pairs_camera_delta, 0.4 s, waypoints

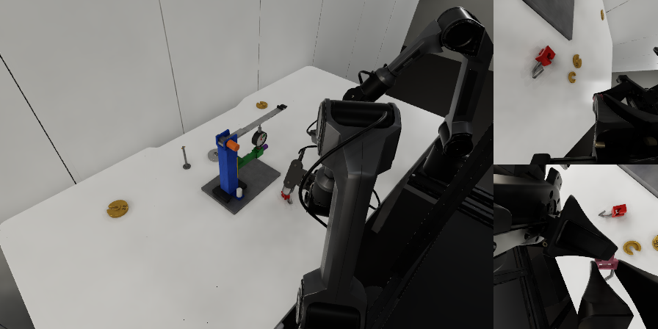R 231 35 841, -31 92 23, -28 -32 90, 30. L 202 39 824, 19 -15 97, 34 -92 -21, 7. Camera 686, 0 -72 -69

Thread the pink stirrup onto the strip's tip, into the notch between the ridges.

R: position x=+0 y=+0 z=+0 grip=-1 | L: position x=+0 y=+0 z=+0 rotation rx=-0.2 ry=-0.1 rz=+0.2 grip=-7
